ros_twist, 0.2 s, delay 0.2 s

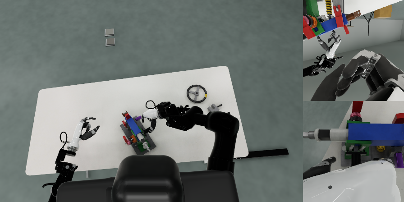R 360 -10 146, -49 41 -77, 84 45 -29, 70, tips -35 99 226, -26 184 201, -40 120 159, -60 125 150, -80 130 142. L 380 247 209, 47 -88 -1, 88 47 4, 39, tips 36 118 224, 31 172 207, 41 123 159, 61 128 151, 82 135 145. Camera 22 -29 1224, 41 -1 -91, -6 -100 -2

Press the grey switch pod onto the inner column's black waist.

right_twist: {linear: {x: 0.054, y: -0.006, z: -0.006}, angular: {x: 0.21, y: 0.03, z: -0.25}}
right_gripper: {position: 0.075}
right_thumb: {thumb_x: 0.000, thumb_y: 0.000, thumb_z: 0.000}
right_index: {index_x: 0.000, index_y: 0.000, index_z: 0.000}
right_middle: {middle_x: 0.000, middle_y: 0.000, middle_z: 0.000}
right_ring: {ring_x: 0.000, ring_y: 0.000, ring_z: 0.000}
right_little: {little_x: 0.000, little_y: 0.000, little_z: 0.000}
left_twist: {linear: {x: 0.000, y: 0.000, z: 0.000}, angular: {x: 0.00, y: 0.00, z: 0.00}}
left_gripper: {position: 0.044}
left_thumb: {thumb_x: 0.000, thumb_y: 0.000, thumb_z: 0.000}
left_index: {index_x: 0.000, index_y: 0.000, index_z: 0.000}
left_middle: {middle_x: 0.000, middle_y: 0.000, middle_z: 0.000}
left_ring: {ring_x: 0.000, ring_y: 0.000, ring_z: 0.000}
left_little: {little_x: 0.000, little_y: 0.000, little_z: 0.000}
